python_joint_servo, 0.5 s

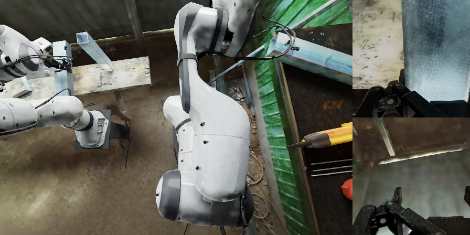R joints -6 -63 -6 -160 -1 126 -10, 347 -352 407, 49 0 -87, 3 100 2, 88. L joints 10 -15 21 -170 12 154 10, 285 439 92, -1 -1 -100, -14 99 0, 77. Camera -113 -212 948, 14 0 -99, -1 -100 0
right.servo_j([-0.105, -1.106, -0.110, -2.798, -0.018, 2.204, -0.175])
right.gripper.move(0.088)
left.servo_j([0.172, -0.264, 0.374, -2.959, 0.201, 2.694, 0.169])
left.gripper.move(0.077)

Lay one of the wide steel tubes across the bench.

left.servo_j([0.170, -0.276, 0.380, -2.957, 0.206, 2.685, 0.169])
left.gripper.move(0.037)
